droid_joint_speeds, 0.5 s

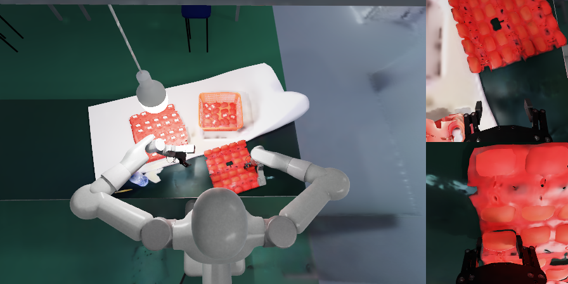R joints 92 51 -124 -103 -40 -43 44, 355 -226 27, 0 1 -100, -28 96 1, 52. L joints -96 62 113 -103 -47 18 -51, 375 152 153, 0 -57 -82, -100 0 0, 69. Camera 59 35 1272, 35 -2 -94, -1 -100 2

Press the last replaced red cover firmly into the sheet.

[0.05, 0.02, 0.00, -0.04, 0.06, -0.01, 0.05, 0.04, 0.00, 0.00, 0.00, 0.00, 0.00, 0.00, 0.00, 0.01]
